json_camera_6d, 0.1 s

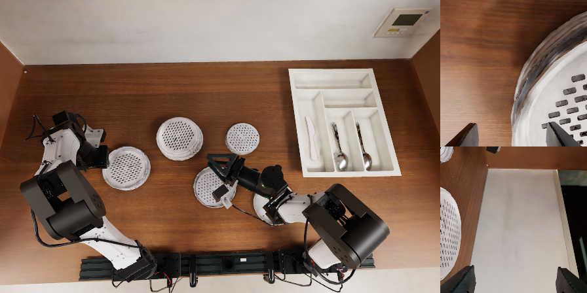R -25 41 788, -89 -43 17, 0 -38 -93, 49. L -397 60 913, -1 36 93, 100 -5 3, 42. Camera 931, 2 -36 -93
{"right": {"position": [-0.025, 0.041, 0.788], "rotation": [-0.459, 0.822, -0.338, 0.003, -0.379, -0.926], "gripper": 0.049}, "left": {"position": [-0.397, 0.060, 0.913], "rotation": [-0.060, -0.932, 0.357, 0.998, -0.053, 0.031], "gripper": 0.042}}

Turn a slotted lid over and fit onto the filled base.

{"right": {"position": [-0.025, 0.041, 0.788], "rotation": [-0.459, 0.822, -0.338, 0.003, -0.379, -0.926], "gripper": 0.049}, "left": {"position": [-0.392, 0.068, 0.918], "rotation": [-0.058, -0.926, 0.372, 0.998, -0.054, 0.021], "gripper": 0.042}}
